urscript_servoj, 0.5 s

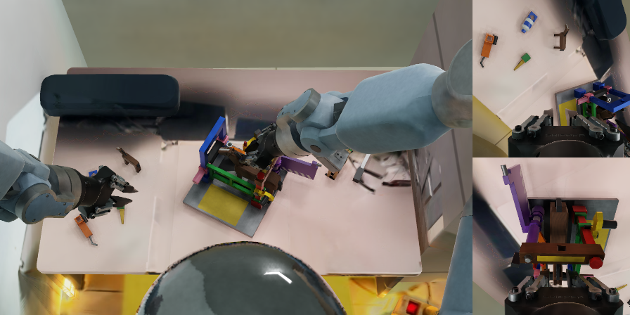R joints 46 67 -121 91 -75 5 4, 529 -70 122, 28 41 -87, -82 57 0, 26. L joints -66 -72 149 -108 150 14 13, 447 155 174, 25 -44 -86, 64 -59 48, 21. Camera 5 8 1215, 43 -5 -90, -11 -99 0
servoj([0.7998, 1.1641, -2.1185, 1.5865, -1.3133, 0.0902, 0.0739]) # right
rq_move(192) # right
servoj([-1.1471, -1.2497, 2.6068, -1.8859, 2.6212, 0.2472, 0.2301]) # left
rq_move(205) # left

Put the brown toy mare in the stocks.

servoj([0.7560, 1.1884, -2.1068, 1.5393, -1.3127, 0.0791, 0.0793]) # right
rq_move(194) # right
rq_move(201) # left
